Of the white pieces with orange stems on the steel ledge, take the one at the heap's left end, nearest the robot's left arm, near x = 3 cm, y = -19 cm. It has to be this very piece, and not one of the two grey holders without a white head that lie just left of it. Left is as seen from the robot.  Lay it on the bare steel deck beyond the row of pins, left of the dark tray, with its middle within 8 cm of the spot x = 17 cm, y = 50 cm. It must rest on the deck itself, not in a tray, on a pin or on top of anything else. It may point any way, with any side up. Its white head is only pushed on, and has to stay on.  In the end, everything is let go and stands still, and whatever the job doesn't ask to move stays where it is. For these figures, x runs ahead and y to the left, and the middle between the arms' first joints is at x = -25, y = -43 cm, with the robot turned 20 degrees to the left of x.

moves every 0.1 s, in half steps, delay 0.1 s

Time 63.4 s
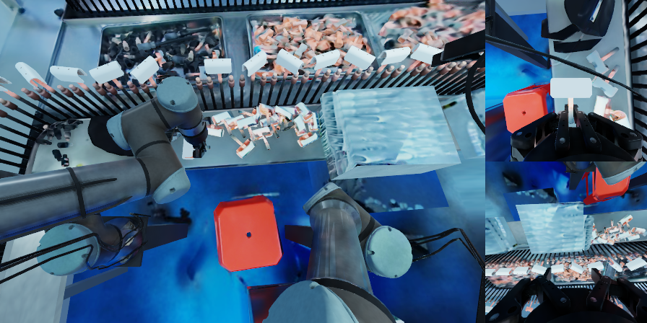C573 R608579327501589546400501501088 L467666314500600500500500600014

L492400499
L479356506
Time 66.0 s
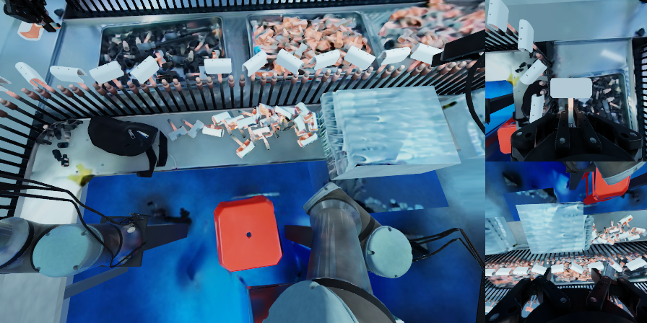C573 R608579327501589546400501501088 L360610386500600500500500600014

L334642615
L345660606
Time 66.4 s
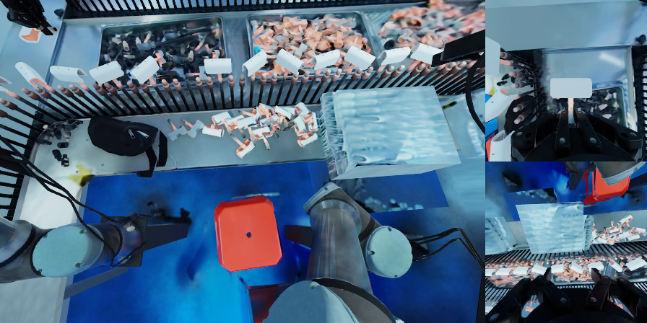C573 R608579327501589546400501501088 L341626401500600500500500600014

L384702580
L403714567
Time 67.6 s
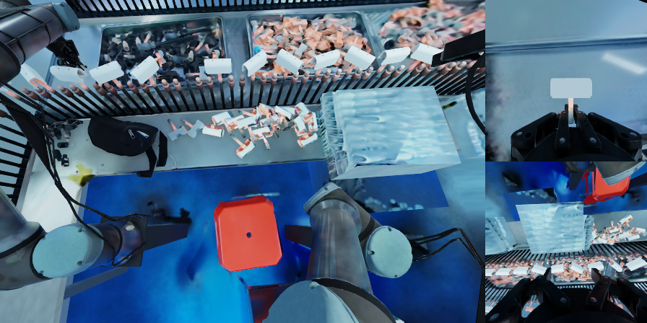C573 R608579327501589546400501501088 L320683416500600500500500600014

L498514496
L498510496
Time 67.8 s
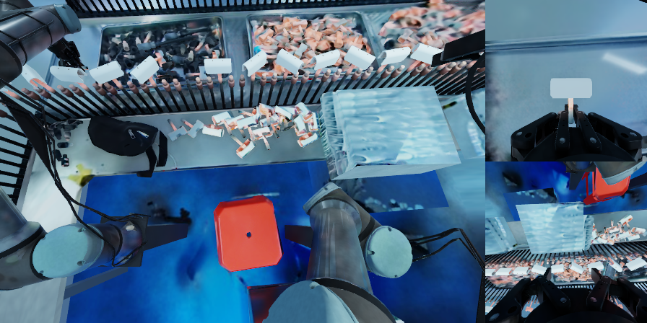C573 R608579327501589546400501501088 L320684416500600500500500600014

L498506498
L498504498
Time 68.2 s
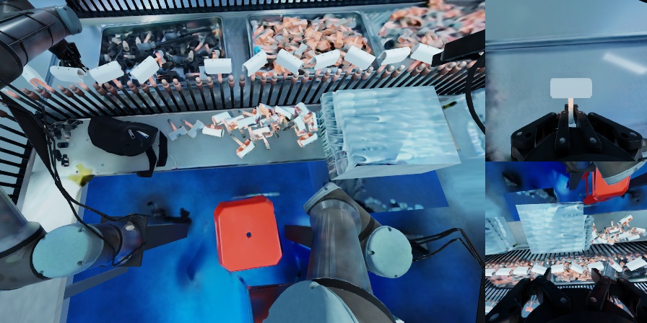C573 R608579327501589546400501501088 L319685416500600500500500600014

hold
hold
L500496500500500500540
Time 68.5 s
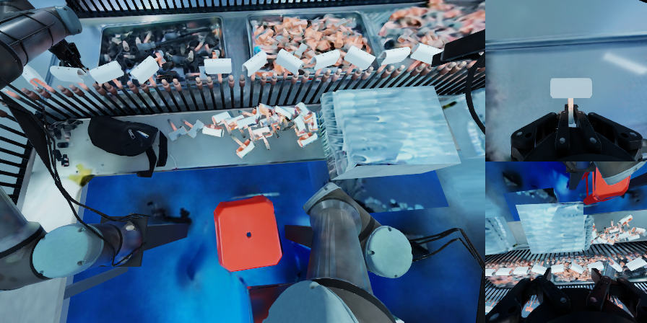C573 R608579327501589546400501501088 L319685416500600500500500600014

L500496500500500500540
L500494500500500500540
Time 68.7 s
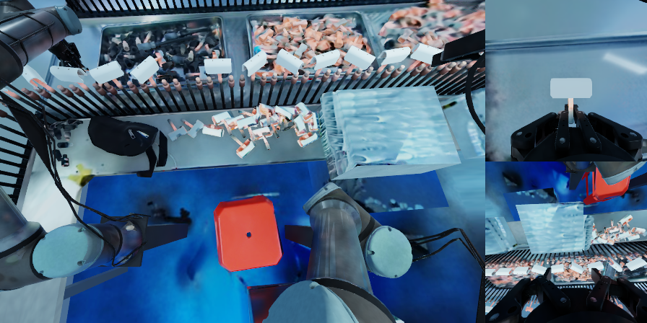C573 R608579327501589546400501501088 L319685416500600500500500600014

L500492500500500500540
L500480500500500500540
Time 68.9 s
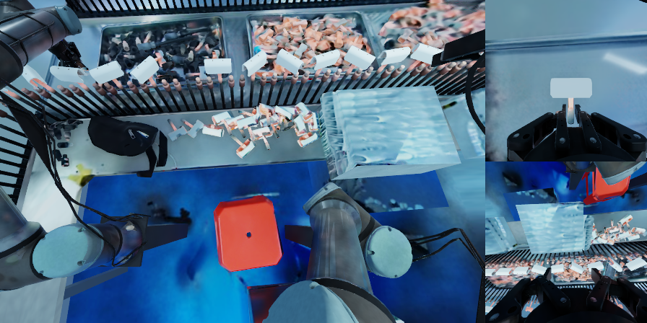C573 R608579327501589546400501501088 L319685415500600499500501600030

L500468500500500500540
L500432502502500502536
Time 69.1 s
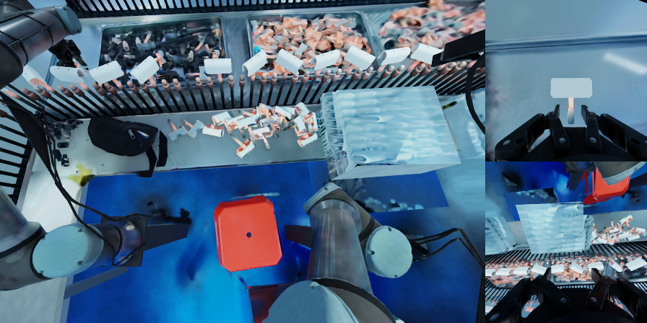C573 R608579327501589546400501501088 L319685415500600499500501600053

L500400502502500502534
L500374502502500502525
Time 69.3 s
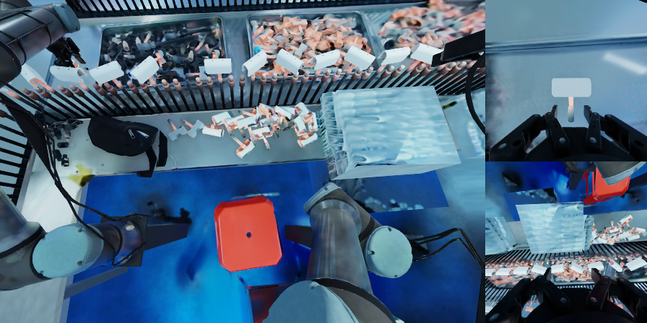C573 R608579327501589546400501501088 L319681415500600499500501600075

L502358502502500500512
L502372502
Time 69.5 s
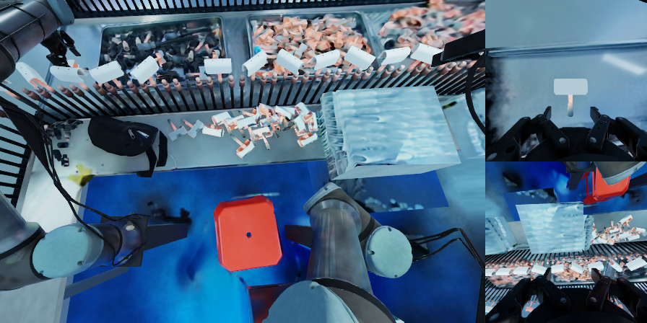C573 R608579327501589546400501501088 L319676415500600499500501600086

L502392502
L502424502
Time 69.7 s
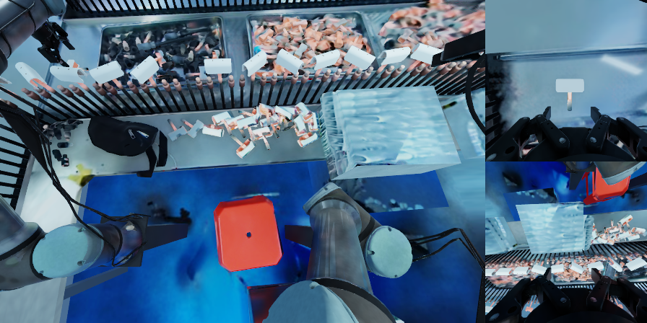C573 R608579327501589546400501501088 L319668415500600500500500600087

L502452502
L502470502
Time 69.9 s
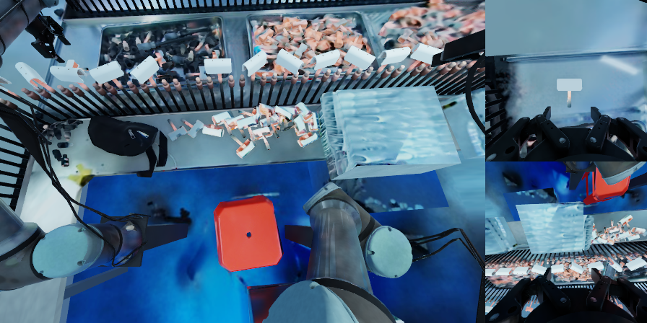C573 R608579327501589546400501501088 L319662415500600500500500600087

L502482502
L500488502
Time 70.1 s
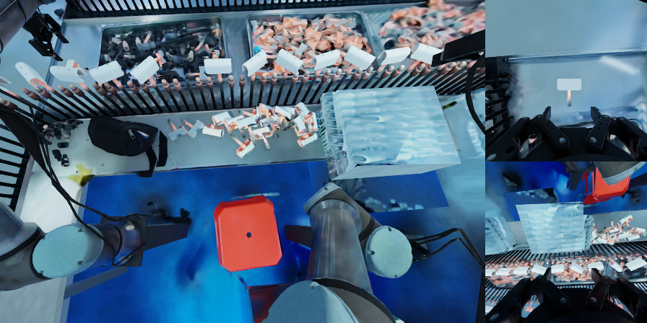C573 R608579327501589546400501501088 L319661415500600500500500600087

L500490502
L500492502
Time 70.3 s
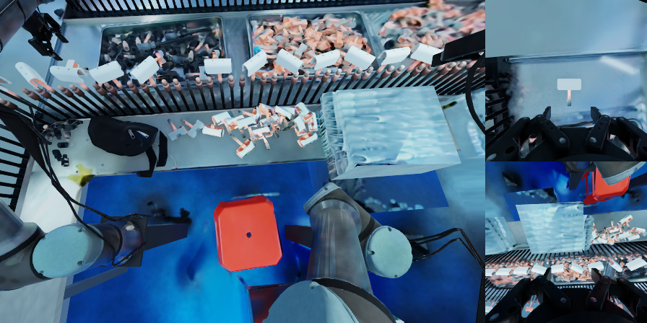C573 R608579327501589546400501501088 L319661416500600500500500600087

L500492500
L502494500
L502494500
L502494500
L502496500
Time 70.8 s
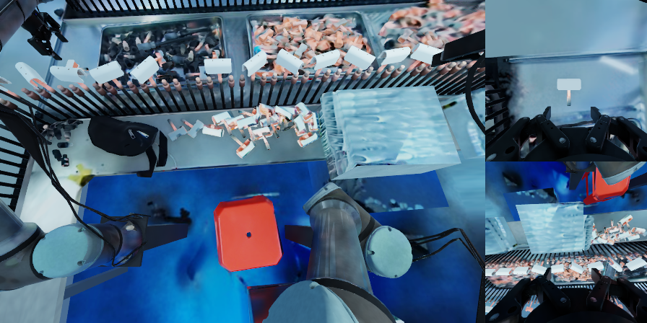C573 R608579327501589546400501501088 L319661416500600500500500600087

hold
hold
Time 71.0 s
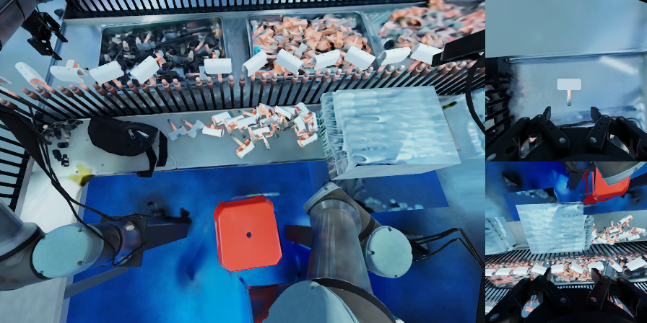C573 R608579327501589546400501501088 L319660415500600500500500600087

hold
hold
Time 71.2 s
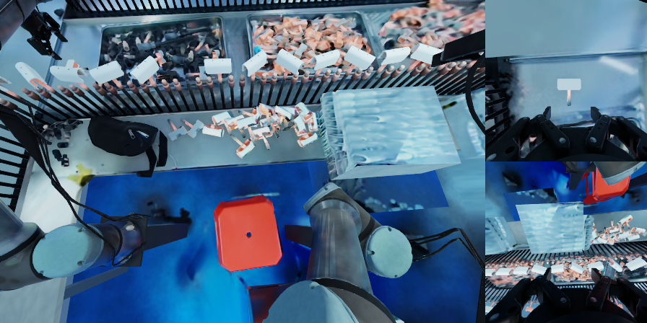C573 R608579327501589546400501501088 L319660415500600500500500600087

hold
hold
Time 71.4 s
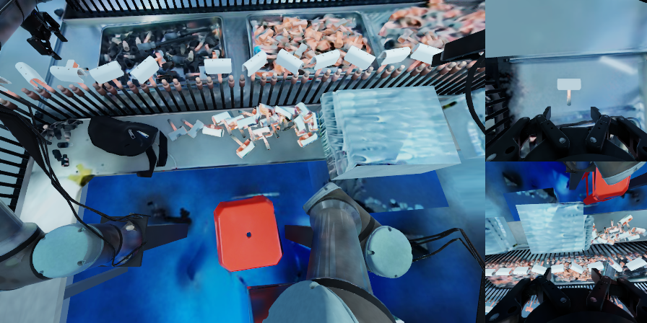C573 R608579327501589546400501501088 L319660415500600500500500600087

hold
hold
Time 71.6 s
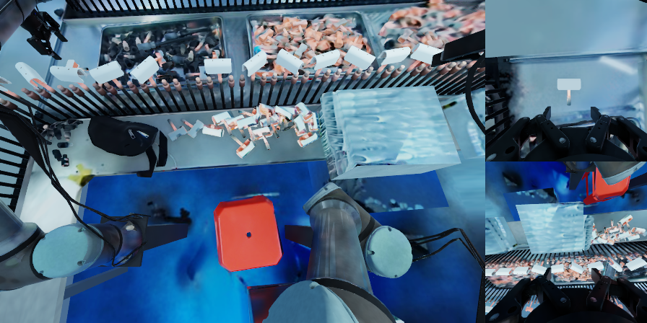C573 R608579327501589546400501501088 L319660415500600500500500600087

hold
hold
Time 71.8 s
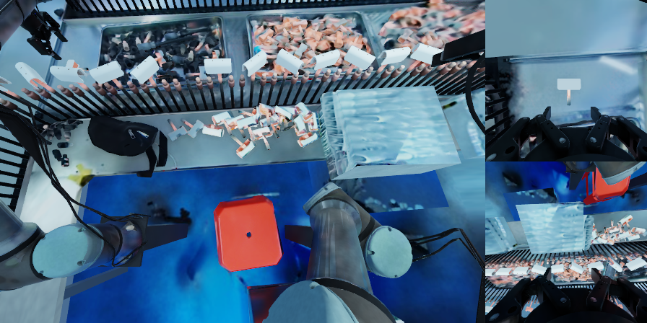C573 R608579327501589546400501501088 L319660416500600500500500600087

hold
hold
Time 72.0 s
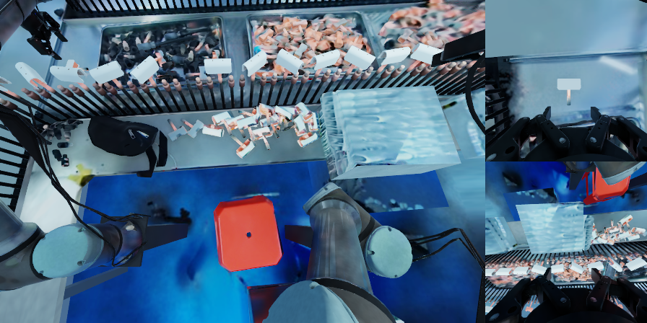C573 R608579327501589546400501501088 L319660416500600500500500600087

done
